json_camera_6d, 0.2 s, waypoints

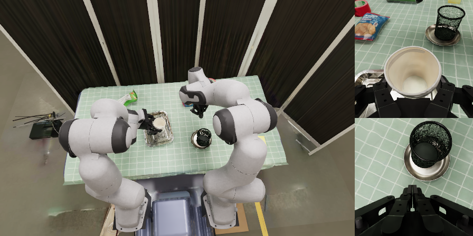R 148 -16 1271, 17 72 67, -87 43 -25, 1. L -116 48 1259, 74 15 65, 26 84 -49, 64. Camera 1234, -1 -50 -86
{"right": {"position": [0.148, -0.016, 1.271], "rotation": [0.470, 0.536, -0.701, -0.866, 0.433, -0.249], "gripper": 0.001}, "left": {"position": [-0.116, 0.048, 1.259], "rotation": [0.615, -0.530, -0.583, 0.260, 0.835, -0.485], "gripper": 0.064}}

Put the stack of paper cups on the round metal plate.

{"right": {"position": [0.148, -0.016, 1.271], "rotation": [0.469, 0.536, -0.702, -0.866, 0.433, -0.248], "gripper": 0.038}, "left": {"position": [-0.116, 0.048, 1.259], "rotation": [0.616, -0.530, -0.583, 0.259, 0.835, -0.485], "gripper": 0.064}}
